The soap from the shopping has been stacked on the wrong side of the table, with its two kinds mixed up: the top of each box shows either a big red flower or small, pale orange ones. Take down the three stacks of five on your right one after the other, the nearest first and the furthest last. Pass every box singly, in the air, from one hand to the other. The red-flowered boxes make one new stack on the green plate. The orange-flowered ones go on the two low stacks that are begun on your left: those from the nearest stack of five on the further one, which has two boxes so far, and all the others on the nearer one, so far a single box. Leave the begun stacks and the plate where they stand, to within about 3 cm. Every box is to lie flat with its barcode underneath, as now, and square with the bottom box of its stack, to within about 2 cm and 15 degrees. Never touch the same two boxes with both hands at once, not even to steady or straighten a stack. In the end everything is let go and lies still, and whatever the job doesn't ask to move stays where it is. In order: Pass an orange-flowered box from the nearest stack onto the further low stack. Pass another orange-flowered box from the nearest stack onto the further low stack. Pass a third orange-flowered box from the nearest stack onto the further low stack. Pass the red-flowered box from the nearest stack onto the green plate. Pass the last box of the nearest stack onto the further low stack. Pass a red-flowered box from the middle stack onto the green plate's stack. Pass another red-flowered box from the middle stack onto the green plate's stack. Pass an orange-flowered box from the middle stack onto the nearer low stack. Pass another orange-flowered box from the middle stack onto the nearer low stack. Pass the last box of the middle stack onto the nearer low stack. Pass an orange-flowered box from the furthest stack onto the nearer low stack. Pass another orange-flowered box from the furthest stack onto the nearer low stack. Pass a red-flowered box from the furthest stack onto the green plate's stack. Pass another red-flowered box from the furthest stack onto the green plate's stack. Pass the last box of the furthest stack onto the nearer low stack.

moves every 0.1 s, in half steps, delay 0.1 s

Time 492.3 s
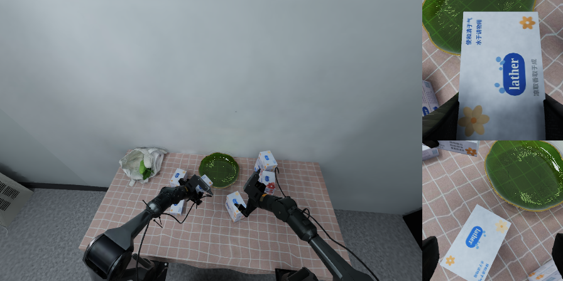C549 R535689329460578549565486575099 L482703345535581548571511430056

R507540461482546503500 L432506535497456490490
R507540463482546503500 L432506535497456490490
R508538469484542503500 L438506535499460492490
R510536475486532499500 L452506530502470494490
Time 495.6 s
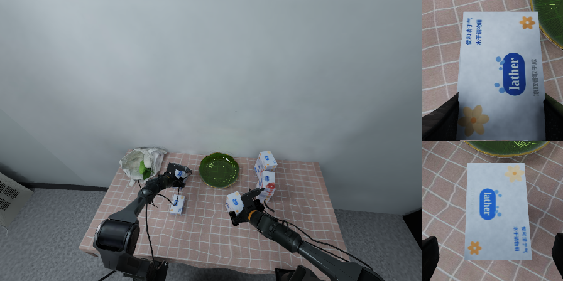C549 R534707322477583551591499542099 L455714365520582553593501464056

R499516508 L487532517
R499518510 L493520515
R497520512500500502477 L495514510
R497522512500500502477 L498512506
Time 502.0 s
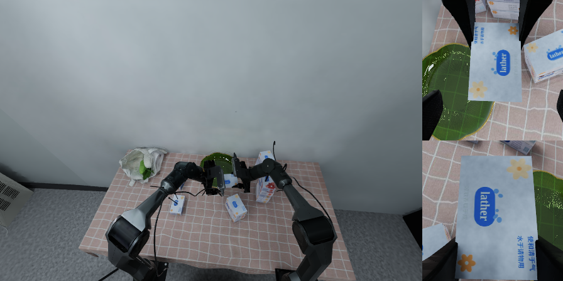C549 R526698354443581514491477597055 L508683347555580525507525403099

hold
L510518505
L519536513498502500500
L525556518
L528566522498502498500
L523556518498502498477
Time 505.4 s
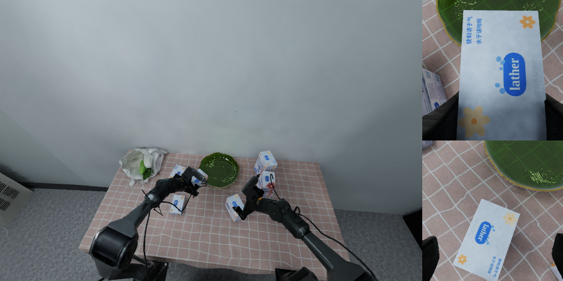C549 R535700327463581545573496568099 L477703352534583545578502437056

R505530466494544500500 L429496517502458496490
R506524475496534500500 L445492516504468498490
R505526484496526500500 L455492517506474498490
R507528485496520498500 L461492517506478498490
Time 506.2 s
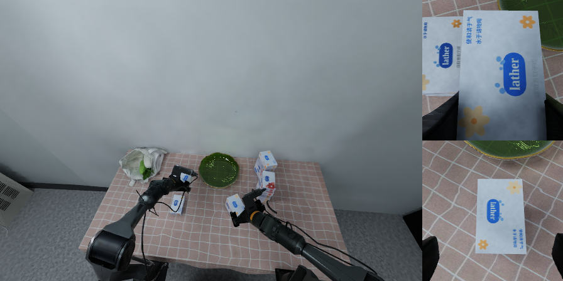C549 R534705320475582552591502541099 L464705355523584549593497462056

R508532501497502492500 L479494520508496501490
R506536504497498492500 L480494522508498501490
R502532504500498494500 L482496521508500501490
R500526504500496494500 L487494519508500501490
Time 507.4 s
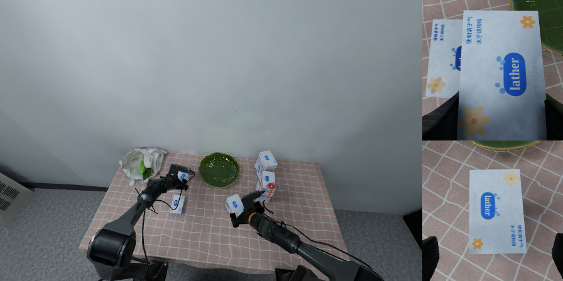C549 R535710321478583551592499540099 L461705358521583552593499464056

L498496502
hold
hold
R498508502 L491500511
R498516504 L482500523
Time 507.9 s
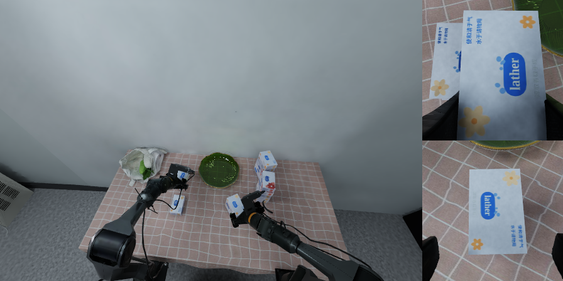C549 R535710321478583551591499541099 L461704358521583553594499465056

R498522506500498502500 L476504532
R499524508 L476510532500502500490
R497524510 L476526530
R499522512 L476538530
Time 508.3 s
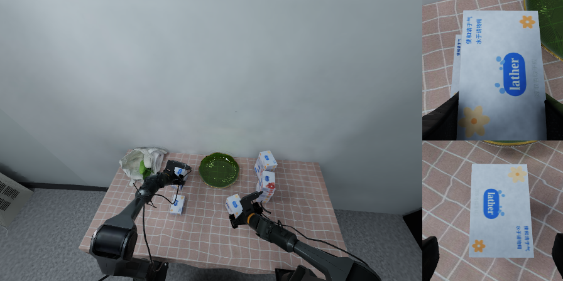C549 R534714321477583550590499543099 L456705364520582554594500465056

R501522512 L482536525
R501522512 L488528521
R501522512500502502477 L495518512
R501522512500502502477 L497514508
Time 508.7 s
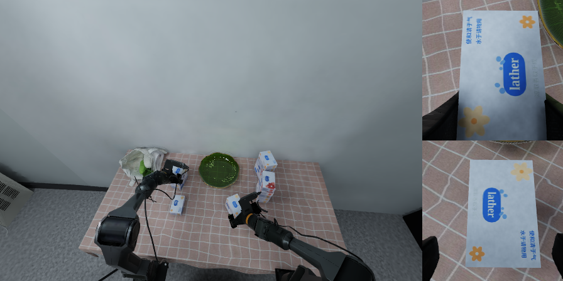C549 R534718323476583550590500543089 L453710368520582553593500464056

R503516512500502502488 L500510504500502498490
R503512510 L500508502
R503506508500502502460 L502506500500502498523
R504502504500502502460 L502506498500502498523
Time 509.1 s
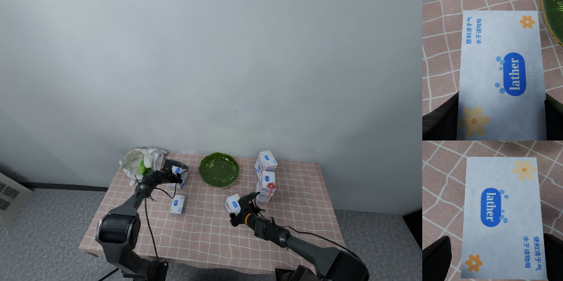C549 R533721324476583551590500543063 L452710369521582554593500463059

R504500504500502502460 L504506498498500498519
R504500502498502502460 L504508494
R504500502500502500460 L504510494
R504500502500502500460 L504508494
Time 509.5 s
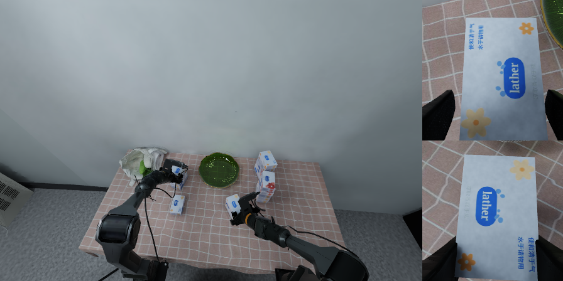C549 R533721324475583550590501544056 L452710369521581555593500464078

R504500502 L504508494
R504486502500500500490 L501494488
R502472504500496500490 L501482484
R503458508504484498490 L510456473500510502522
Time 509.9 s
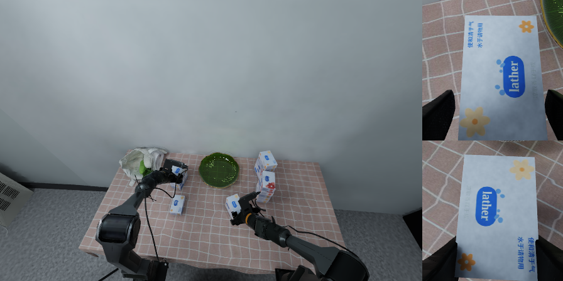C549 R534721324475583549590501544056 L453710368521582553593499464078

R499444516508474497490 L519432464504516504522
R494438525510464497490 L539424461506528506513
R490438531512458497490 L555428462509538507500
R488450525510468499490 L548448472506532506500
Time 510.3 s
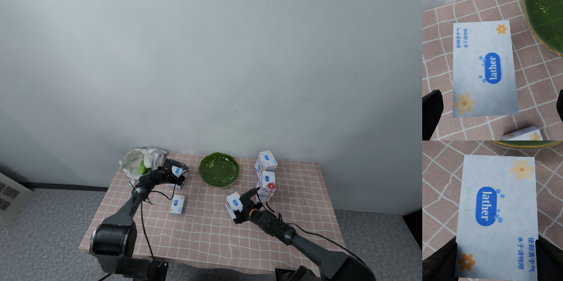C549 R535715326470584546582498558056 L457701363526581552589501454099

R488454527512468501490 L552454474509536507500
R488452533512466501490 L560454472509540507500
R490458531512470501490 L552460476508534505500
R486458533510468499490 L560460476508536505500
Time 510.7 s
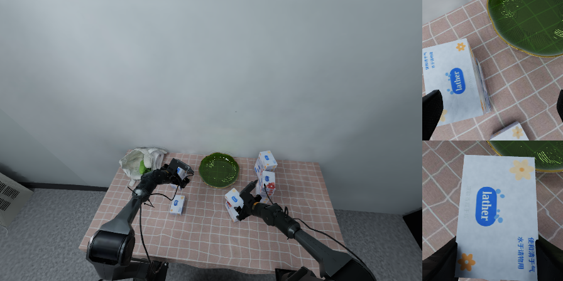C549 R534710330463582543570495571056 L465695359533581549578506438099

R489462537510466499490 L566458473508538505500
R490466531508472499490 L559462478508530503500
R488466533510468499490 L562462475508534505500
R489464535510466499490 L568460473510538505500
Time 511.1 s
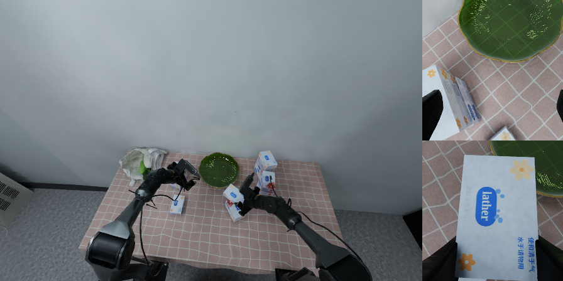C549 R534707335458582539558491581056 L474691356539580545567509426099

R488468531508470499490 L557466478508532505500
R488468533508468499490 L560470476508534505500
R487466537508466499490 L566470475509538507500
R488470531508472499490 L557476478507532508500
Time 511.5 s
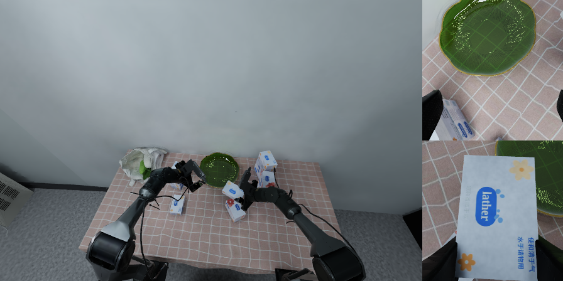C549 R534704341453582533542488590056 L484685352546579541551514415099

R486468531510470501490 L561480477507534508500
R484468533510466501490 L566480477507538508500
R486470529508470501490 L557484480506532506500
R484470527508470501490 L557486480507534508500
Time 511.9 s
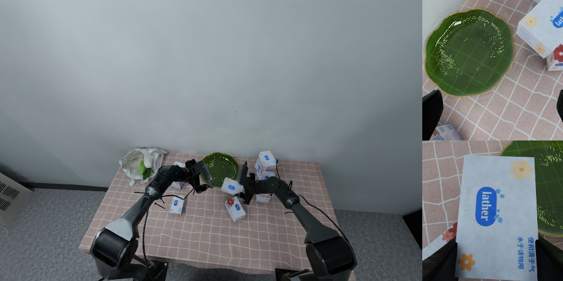C549 R533702346449581528527484595056 L494682349551579535534519408099

R484472525506470500490 L553488482505532508500
R482472527506470500490 L555488482505532508500
R485476517506480502490 L537492485504522506500
R485478513506480502490 L529498488504520504500
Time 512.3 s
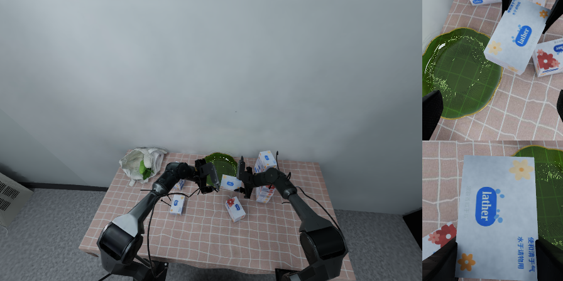C549 R531700351446581523514482597056 L502680347553580529519522404099

R481480511506478500490 L527500492504520504500
R479478514506478500490 L529502492504520504500
R481478509506480502490 L529500492502518504500
R482480503504482502490 L523498490500514502500
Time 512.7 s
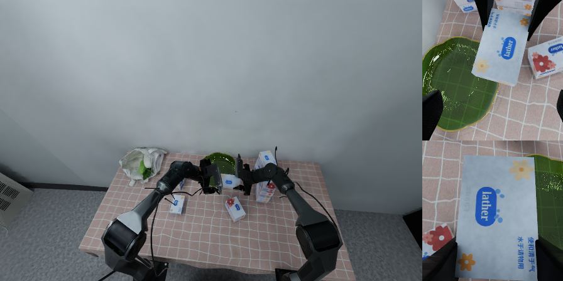C549 R529699353445581519504480598056 L505681347554580526510524404099

R484482499504482500490 L516502495500510500500
R484484499504482500490 L512508497500506500500
R484484497506482500490 L512512499
R484484497506482500490 L512512499
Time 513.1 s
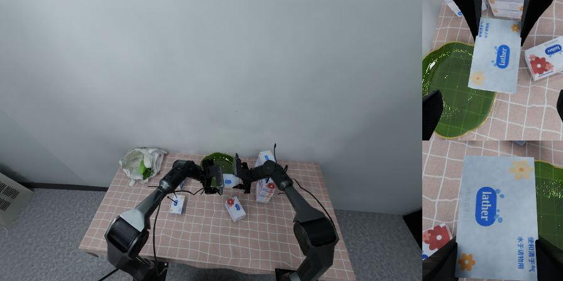C549 R528699354444582516497479598056 L507682347554581524507524403099

R486484497504486502490 L510508499
R488484497502490502490 L508506499
R490484495502494502490 L506504498
R490484497 L506504496
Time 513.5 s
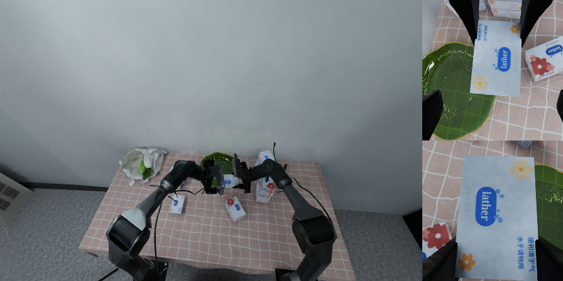C549 R528699354444582514493478597056 L507683347554580524507524403099

R490484497 L506504496
R492484497 L506504496
R494488496 L504502498
R496490498
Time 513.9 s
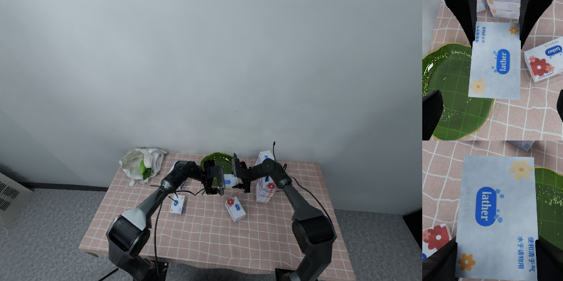C549 R527698354444582514491478597056 L508683347555580524506524403099

R498492498
R498494500
R498496500
hold
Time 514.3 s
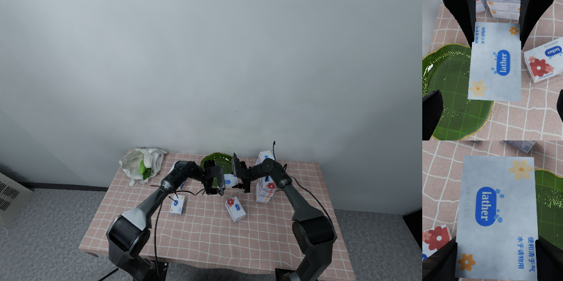C549 R526698354444581514491477597056 L508683347555580524506524403099

hold
L510518505500502500500
L519536513500504498500
L526558520
L528568524498506498500
